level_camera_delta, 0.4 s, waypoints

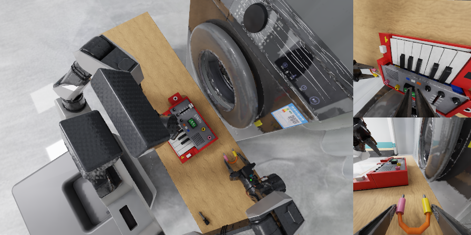R 248 791 1, -38 51 78, 90 1 43, 58. L 9 722 130, 58 81 7, -60 37 71, 0. Camera 1167, 0 97 23, 100 0 0

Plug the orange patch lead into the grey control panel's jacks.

R480460521491471462486 L474489542484452500500
